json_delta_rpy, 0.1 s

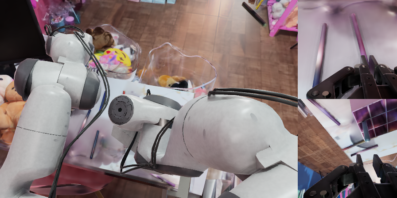R 426 33 181, 52 -15 -84, 40 91 9, 24. L 478 431 17, -78 2 -62, 2 100 0, 10. Camera -89 -66 969, 60 15 -79, 24 -97 0

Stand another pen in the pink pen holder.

{"right": {"position": {"x": 7.0, "y": -4.7, "z": 1.4}, "rotation": {"roll": 1.4, "pitch": 3.0, "yaw": -2.3}}, "left": {"position": {"x": 0.2, "y": -1.5, "z": 12.2}, "rotation": {"roll": 0.0, "pitch": -2.3, "yaw": 1.1}, "grip": 0.00}}
